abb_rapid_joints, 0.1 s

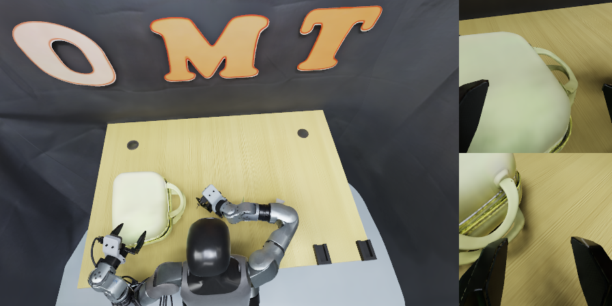R joints -82 -51 60 -31 98 26 -39, 295 48 193, 62 65 -44, 72 -70 -1, 45. L joints 8 45 98 -46 -35 85 -83, 153 281 257, 89 -35 -28, -36 -93 3, 82. Camera -84 -29 1156, 50 -3 -86, -5 -100 1
T_ROB_R: MoveAbsJ [-81.8,-51.4,60.1,-31.2,97.8,26.0,-39.0], vmax, fine, tool0;
T_ROB_R: g_MoveTo 44.9;
T_ROB_L: MoveAbsJ [7.9,44.8,97.8,-46.0,-34.5,85.5,-83.5], vmax, fine, tool0;
T_ROB_L: g_MoveTo 81.8;

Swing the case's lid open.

T_ROB_R: MoveAbsJ [-81.9,-51.4,60.1,-31.2,97.8,26.0,-39.0], vmax, fine, tool0;
T_ROB_R: g_MoveTo 44.5;
T_ROB_L: g_MoveTo 77.7;
